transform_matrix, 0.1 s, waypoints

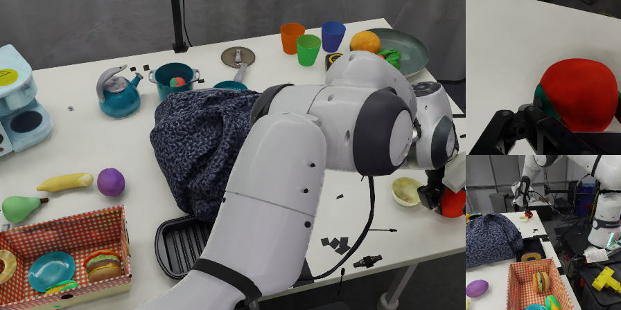R 351 -640 32, -26 -36 -89, -33 90 -27, 73. Camera -175 33 965, 64 -17 -75, -25 -97 0
matrix: -0.906 -0.332 -0.264 0.351 -0.225 0.904 -0.364 -0.640 0.360 -0.270 -0.893 0.032; gripper: 0.073

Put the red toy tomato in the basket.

matrix: -0.905 -0.330 -0.268 0.349 -0.222 0.905 -0.362 -0.639 0.362 -0.268 -0.893 0.033; gripper: 0.032
